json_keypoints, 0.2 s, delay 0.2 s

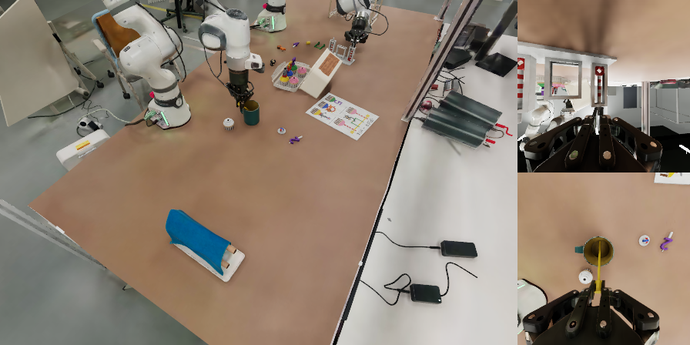R 331 -435 141, 0 -8 -100, 99 -15 1, 17. L 585 337 107, 19 -97 -17, 98 19 -1, 8. Camera 861 -1148 858, -32 50 -81, 86 50 -3
{"right": {"points": [331.2, -425.2, 260.3, 312.5, -431.9, 140.4, 349.3, -437.5, 140.8]}, "left": {"points": [562.1, 452.8, 127.4, 598.2, 339.3, 106.7, 571.1, 334.0, 107.0]}}

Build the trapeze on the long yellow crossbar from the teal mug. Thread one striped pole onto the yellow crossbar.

{"right": {"points": [328.4, -439.7, 323.5, 317.3, -447.3, 203.9, 337.2, -450.4, 203.9]}, "left": {"points": [561.1, 453.6, 181.2, 593.7, 339.5, 160.6, 573.6, 335.5, 160.7]}}
